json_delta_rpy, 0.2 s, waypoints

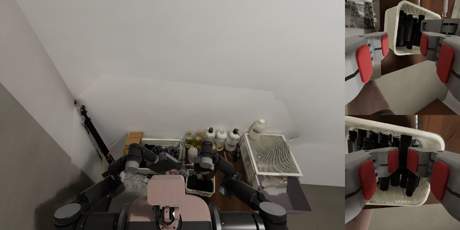R 343 -227 88, 0 -10 -99, -3 -99 10, 19. L 320 -66 182, 1 -56 -83, -2 -83 56, 62. Camera -126 -27 1223, 69 2 -73, 0 -100 -2

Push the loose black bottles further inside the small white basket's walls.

{"right": {"position": {"x": -7.7, "y": 1.7, "z": -1.1}, "rotation": {"roll": 0.2, "pitch": 0.1, "yaw": 0.3}}, "left": {"position": {"x": 0.0, "y": -0.1, "z": 0.0}, "grip": 0.62}}
